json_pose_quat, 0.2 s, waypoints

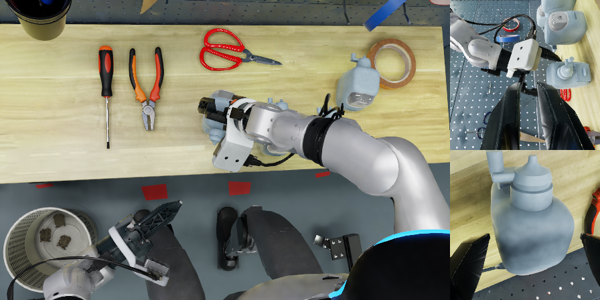R 296 60 75, 26 23 -94, 20 94 28, 79. L 131 147 143, 59 -80 0, 0 0 -100, 14. Camera 148 202 876, 10 -18 -98, 0 -98 18
{"right": {"position": [0.296, 0.060, 0.075], "rotation": [0.115, 0.115, 0.978, 0.130], "gripper": 0.079}, "left": {"position": [0.131, 0.147, 0.143], "rotation": [0.221, -0.221, 0.671, -0.673], "gripper": 0.014}}

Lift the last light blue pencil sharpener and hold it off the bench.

{"right": {"position": [0.296, 0.060, 0.069], "rotation": [0.115, 0.112, 0.979, 0.125], "gripper": 0.081}, "left": {"position": [0.130, 0.146, 0.142], "rotation": [0.221, -0.221, 0.671, -0.672], "gripper": 0.016}}
